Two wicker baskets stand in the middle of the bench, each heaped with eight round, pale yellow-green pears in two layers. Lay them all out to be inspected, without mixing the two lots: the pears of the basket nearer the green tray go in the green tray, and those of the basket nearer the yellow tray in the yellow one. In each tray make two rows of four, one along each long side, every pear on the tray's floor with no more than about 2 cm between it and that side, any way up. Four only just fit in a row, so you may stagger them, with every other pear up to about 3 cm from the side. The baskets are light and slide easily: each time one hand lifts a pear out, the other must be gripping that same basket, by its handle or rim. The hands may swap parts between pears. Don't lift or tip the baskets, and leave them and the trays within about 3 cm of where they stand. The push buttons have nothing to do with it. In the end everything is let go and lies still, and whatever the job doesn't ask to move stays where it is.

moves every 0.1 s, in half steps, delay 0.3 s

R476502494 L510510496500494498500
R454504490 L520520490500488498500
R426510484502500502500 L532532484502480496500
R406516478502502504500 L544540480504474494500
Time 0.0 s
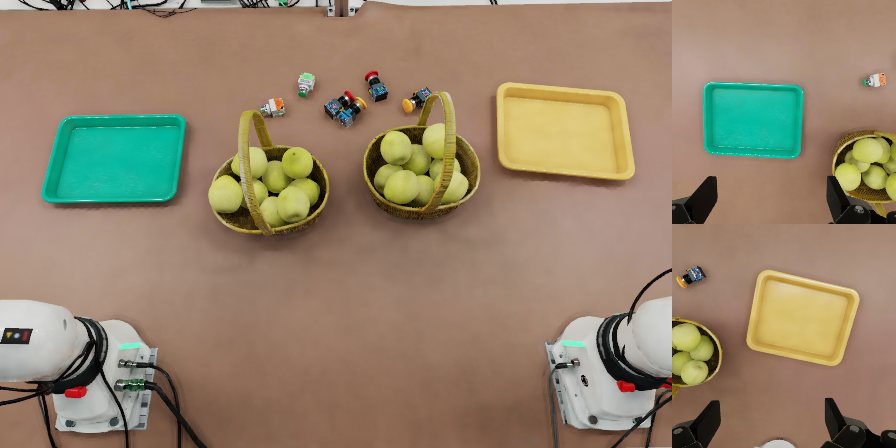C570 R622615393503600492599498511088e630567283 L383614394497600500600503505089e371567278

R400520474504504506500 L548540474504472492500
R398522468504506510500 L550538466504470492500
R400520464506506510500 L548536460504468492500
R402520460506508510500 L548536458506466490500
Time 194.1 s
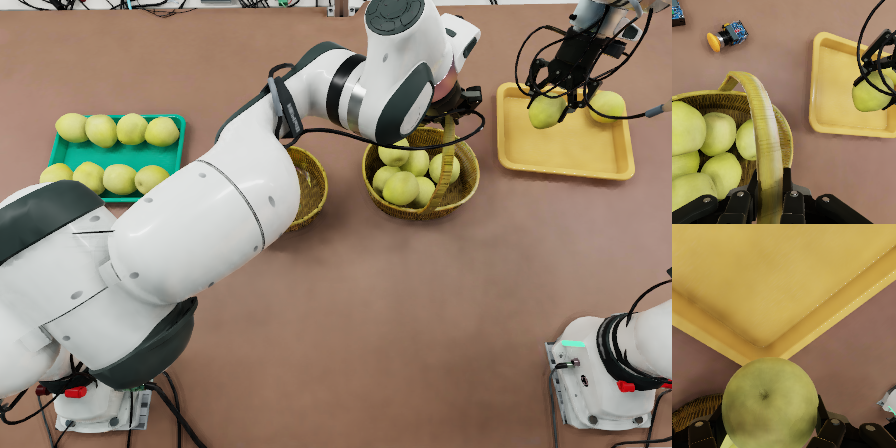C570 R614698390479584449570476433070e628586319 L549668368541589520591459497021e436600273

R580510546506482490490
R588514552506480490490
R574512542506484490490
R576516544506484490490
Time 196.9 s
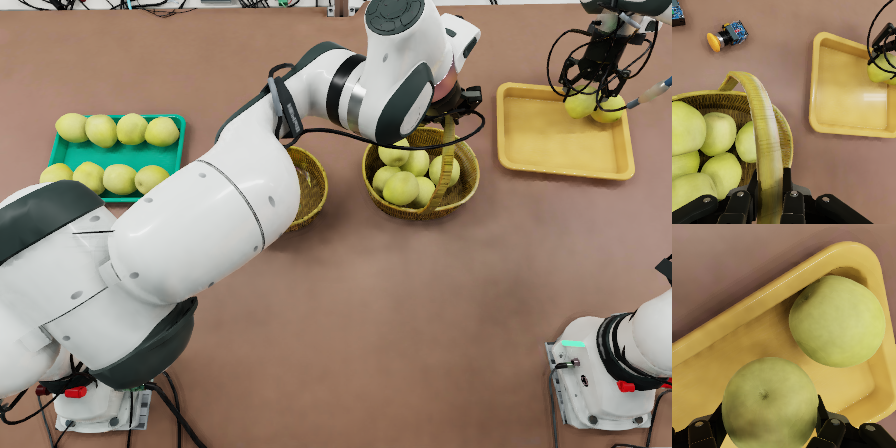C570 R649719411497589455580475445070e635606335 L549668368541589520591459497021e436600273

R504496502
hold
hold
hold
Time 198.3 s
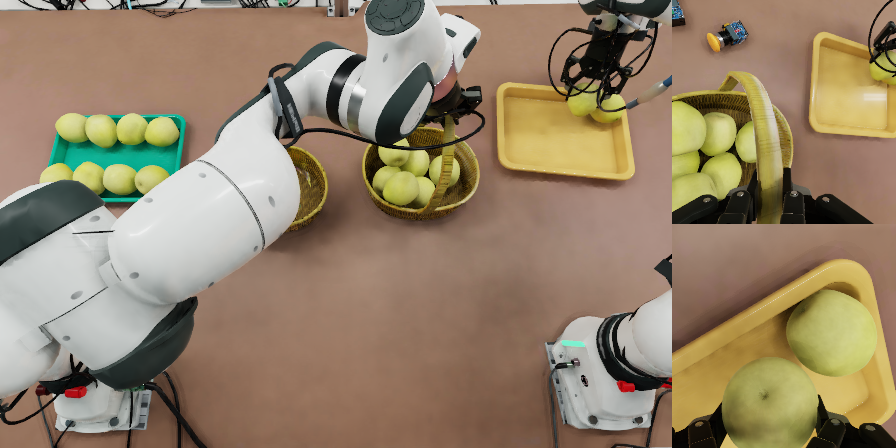C570 R651719412501590457581474447070e634606335 L549668368541589520591459497021e436600273

R494532498
R494520500
R496512500
R496510500
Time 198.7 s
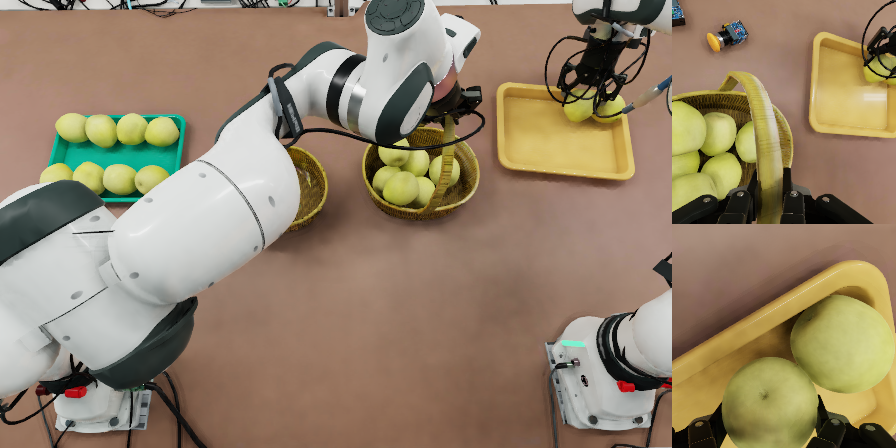C570 R651725412501590457581474447070e634608336 L549668368541589520591459497021e436600273

R496510500
R496510500
R496508500500500502519
R496508500500500502519
R496506500500500502519
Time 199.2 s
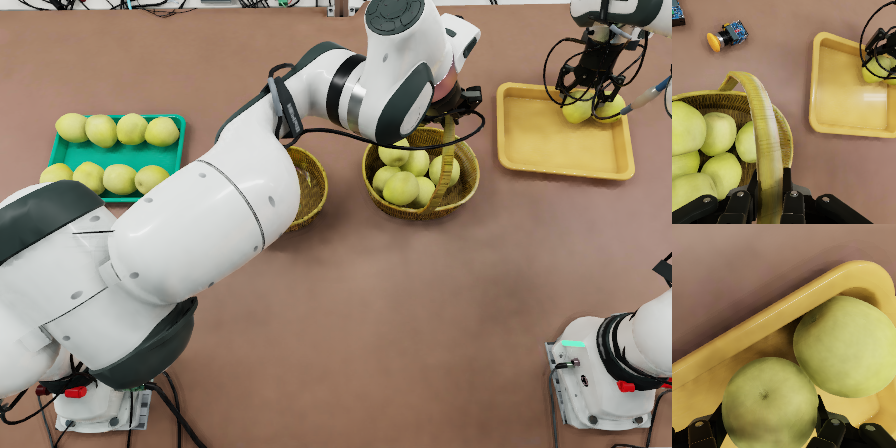C570 R651726412501590457581474447070e634608337 L549668368541589520591459497021e436600273

R496504500500502502513
hold
hold
hold
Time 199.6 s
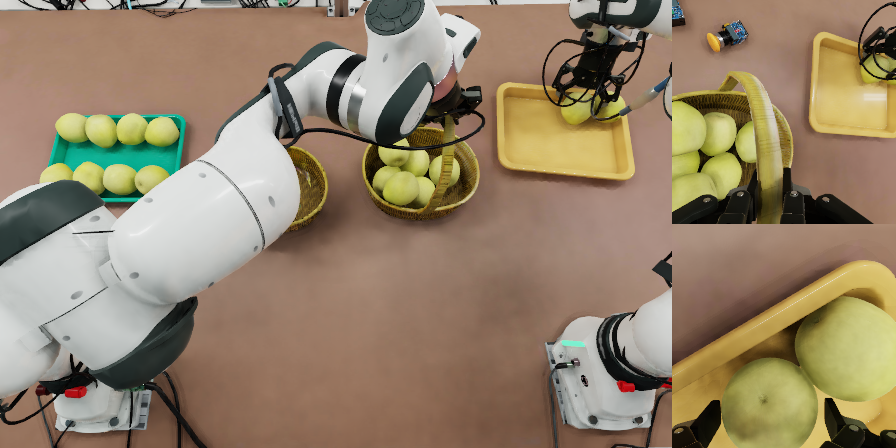C570 R651727412501590457581473447088e634609337 L549668368541589520591459497021e436600273

hold
hold
hold
R498498502
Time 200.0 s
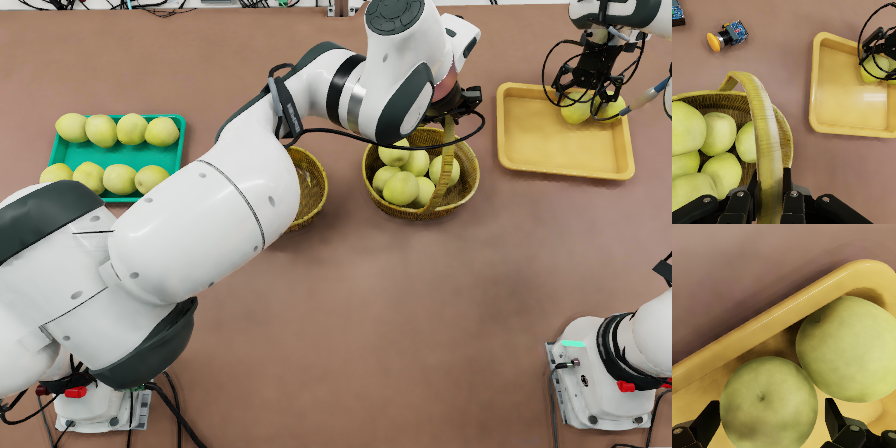C570 R651727412501590457581474447088e634609337 L549668368541589520591459497021e436600273

R496478512
R496458520
R490446522502502500500
R482440516502504500500
R462452498504510498500
R444464478506514498500
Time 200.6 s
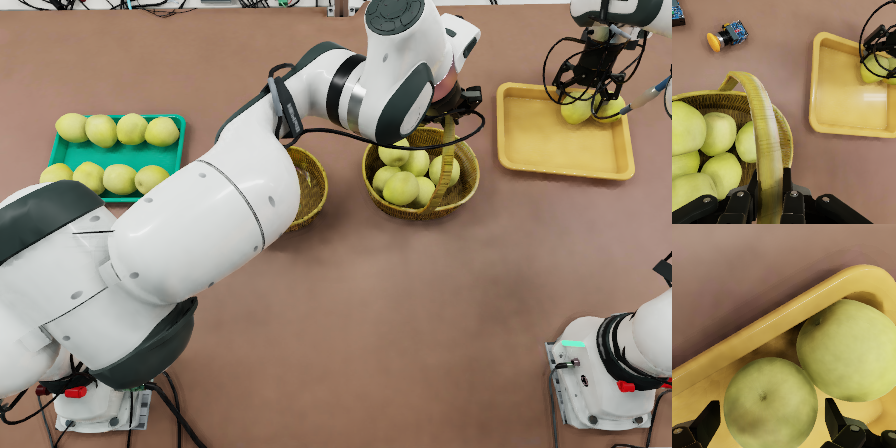C570 R651725413501591458581474447088e634609337 L549668368541589520591459497021e436600273

R424474460508520496500
R412480446512522496500
R414480438512522494500
R414476432512522496500
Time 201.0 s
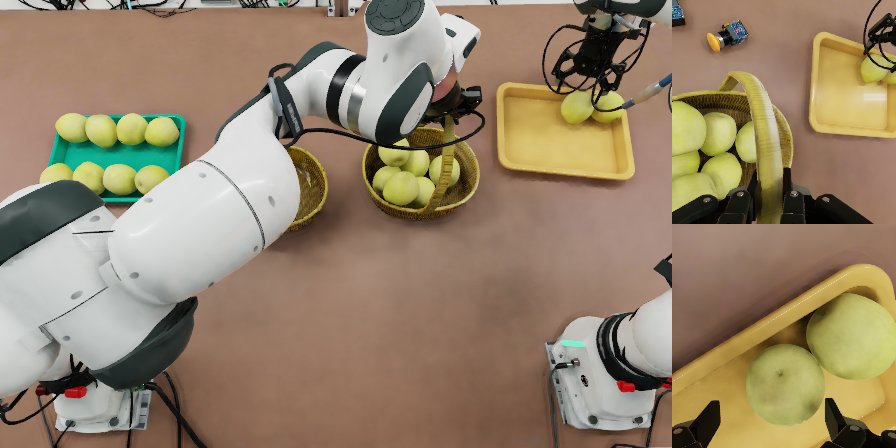C570 R646720416499592461579477443088e633606335 L549668368541589520591459497021e436600273

R414474430514524496500
R414476428516526498500
R438478440512520498500
R440478438510520498500
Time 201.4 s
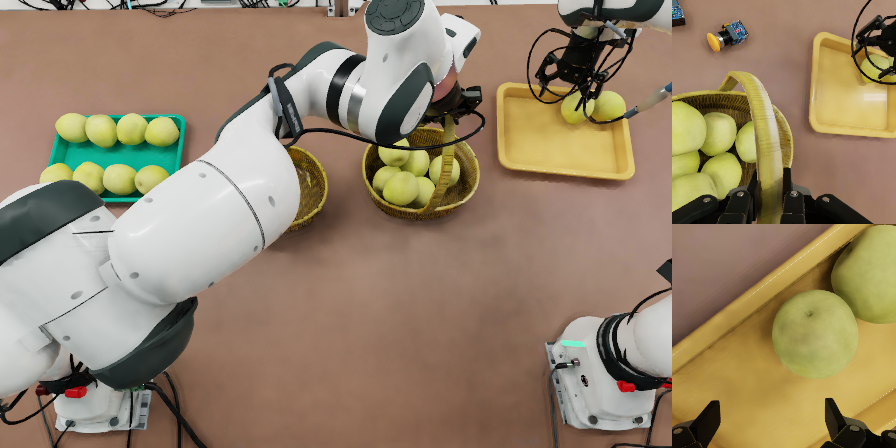C570 R633719411497594467573479435088e629597329 L549668368541589520591459497021e436600273

R436480440512522498500
R424480438514526498500
R440482448510520500500
R436480442512520500500
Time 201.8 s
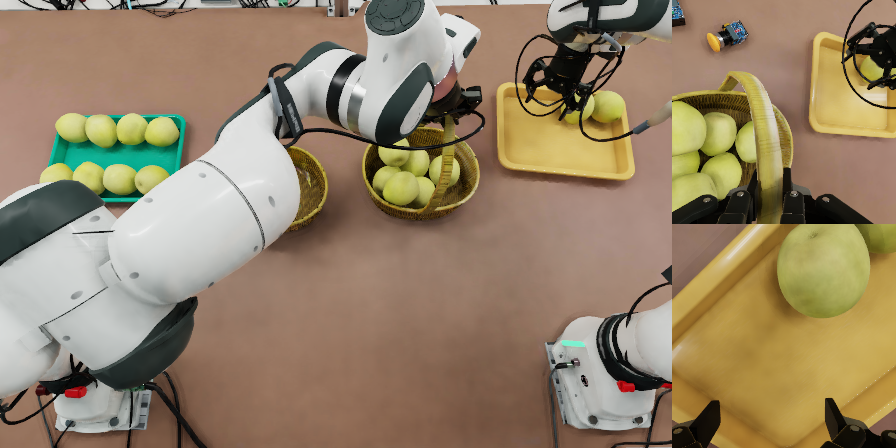C570 R624718405495596473568483428088e626589322 L549668368541589520591459497021e436600273

R436478442512524500500
R426478438514526500500
R442478446510520500500
R440476442512520502500
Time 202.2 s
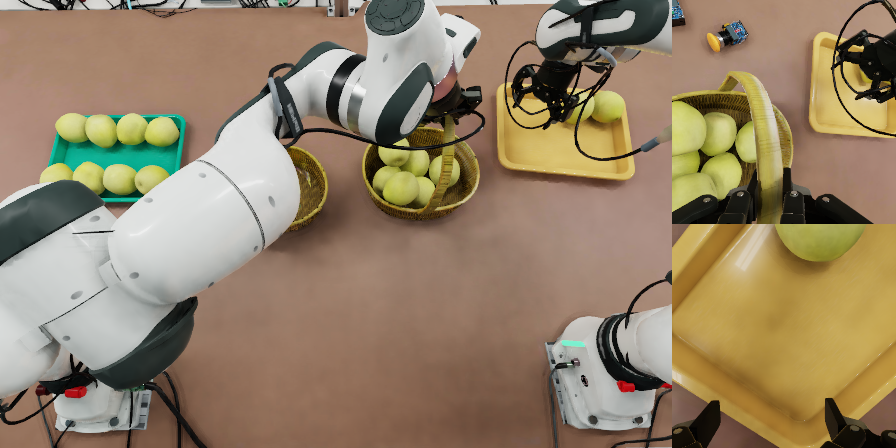C570 R613717399493598480559488420088e624583314 L549668368541589520591459497021e436600273

R436476442514524504500
R428476436516528504500
R444478444512522502500
R440478442510522504500
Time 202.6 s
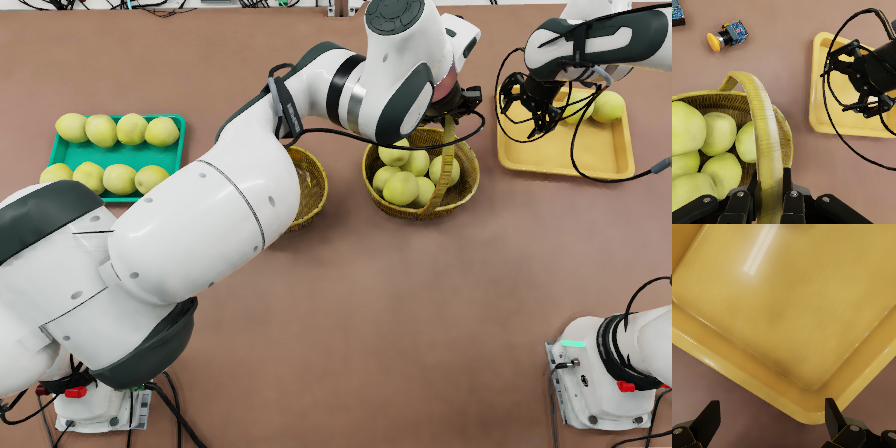C570 R603716393491599487551493414088e622578307 L549668368541589520591459497021e436600273

R436476444512524504500
R428476442514526506500
R444480450510520504500
R440478446510520506500
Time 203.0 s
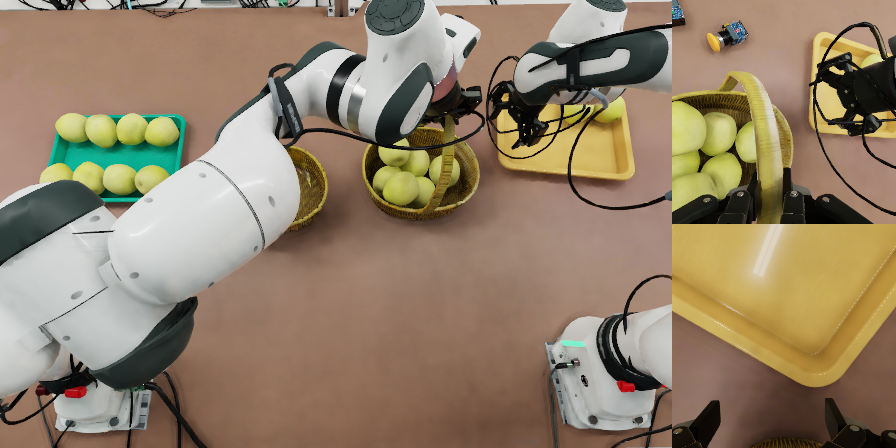C570 R595715388489599493543499410088e621575301 L549668368541589520591459497021e436600273

R436476446512524506500
R428476444514526508500
R442478450512520506500
R446478450510518506500
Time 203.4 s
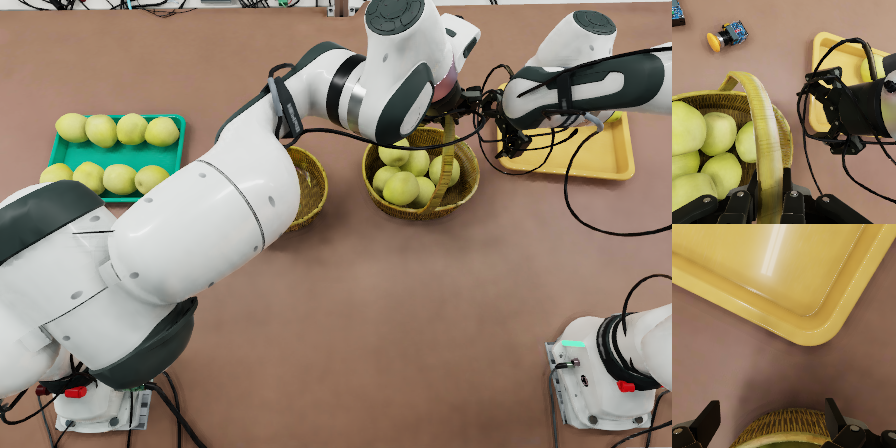C570 R584713381486599501533506406088e621572295 L549668368541589520591459497021e436600273

R454478456508518506500
R456478460508518508500
R460480464508516506500
R464480466506514506500
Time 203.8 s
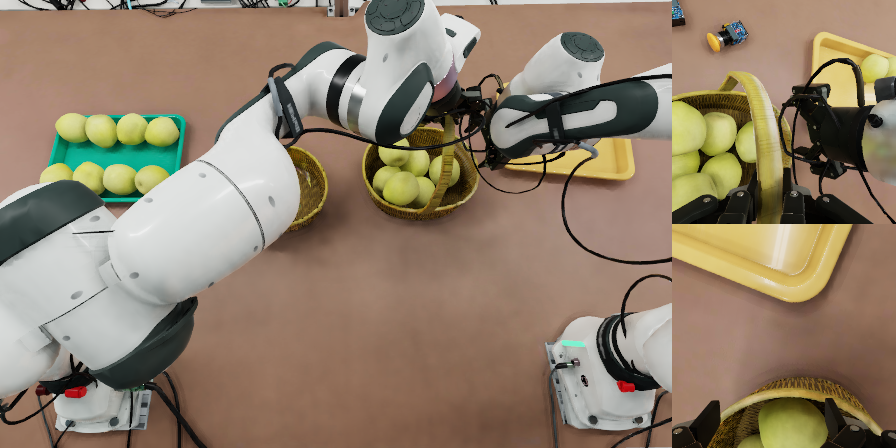C570 R574712376485598509524512404088e620570290 L549668368541589520591459497021e436600273

R478482472504510504500
R482484476504508504500
R484484480504508504500
R482484478504508504500
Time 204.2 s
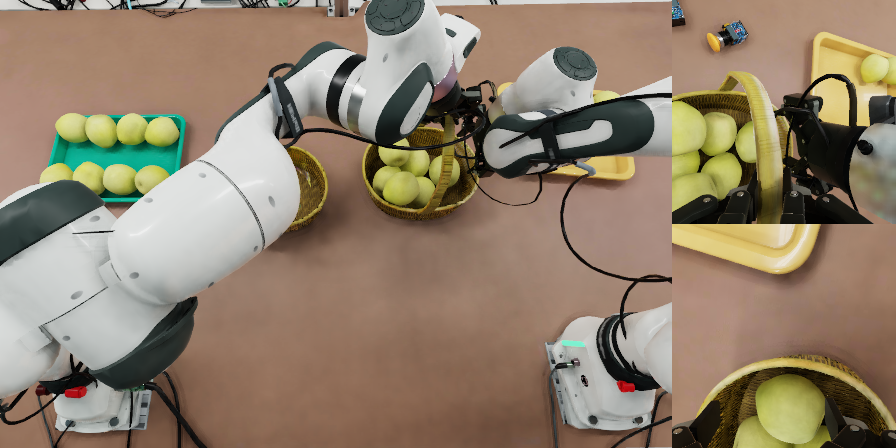C570 R569711372483598513517516403088e619570288 L549668368541589520591459497021e436600273

R480484476502508504500
R478484476502508504500
R480484476502508504500
R486484480502506504500
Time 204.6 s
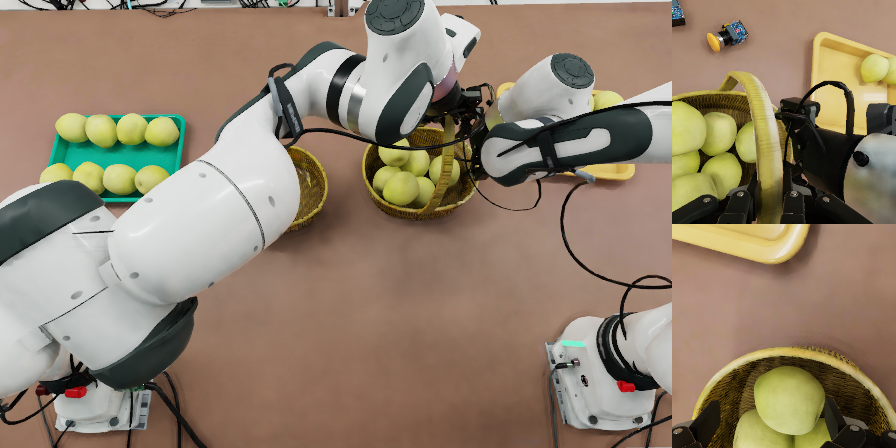C570 R567711371482597515514518403088e619569287 L549668368541589520591459497021e436600273

R492484482
R496484484
R496484486
R496484486
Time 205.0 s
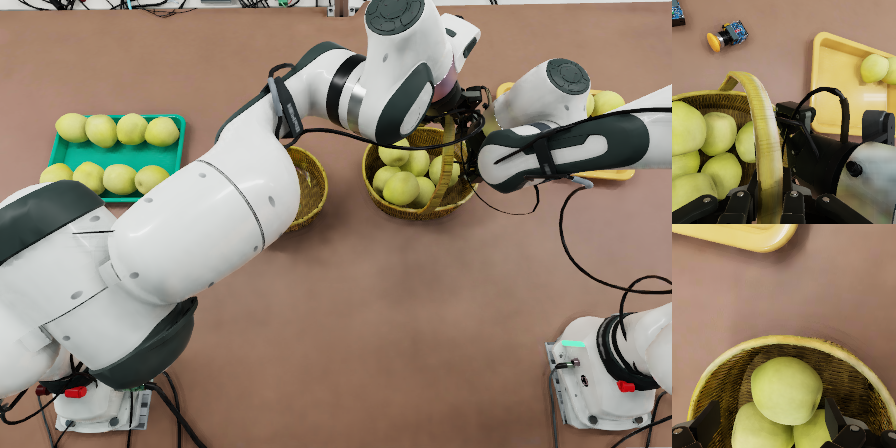C570 R564711370482597516512519402088e618569287 L549668368541589520591459497021e436600273

R496484486
R496486486
R498490490
R500494494
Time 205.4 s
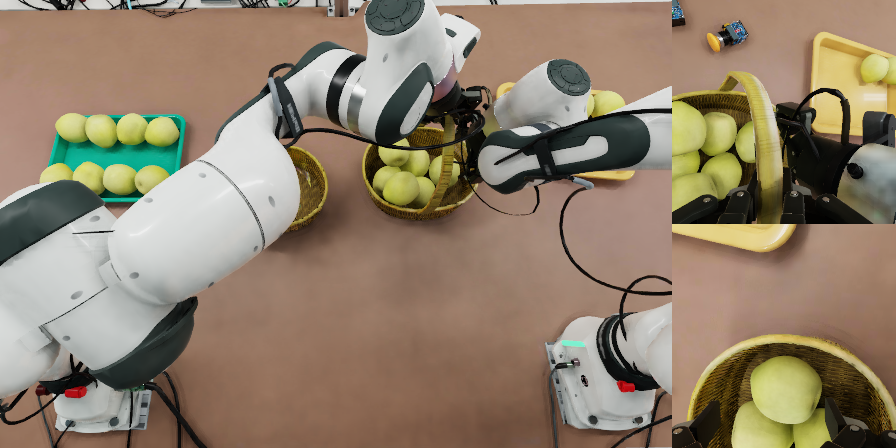C570 R564711370481597516511519402088e619569286 L549668368541589520591459497021e436600273

hold
hold
R502504504
R500504504
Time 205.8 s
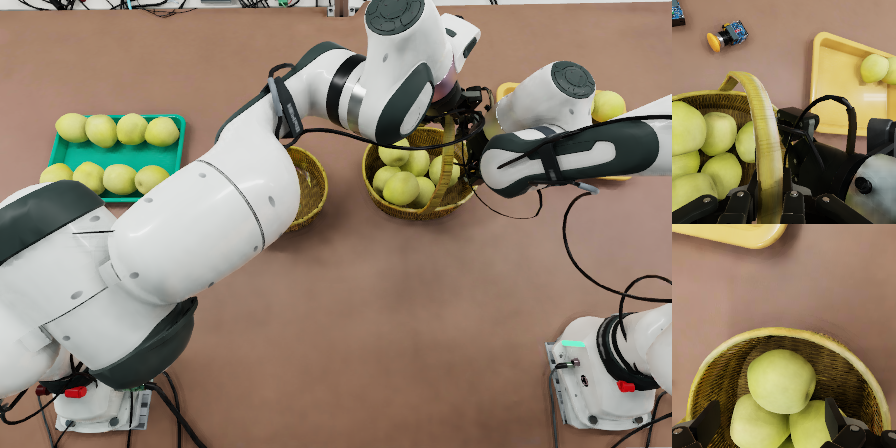C570 R564709368480597517510519402088e620568284 L549668368541589520591459497021e436600273

R498504502
R498504502
R498504502
R498504502
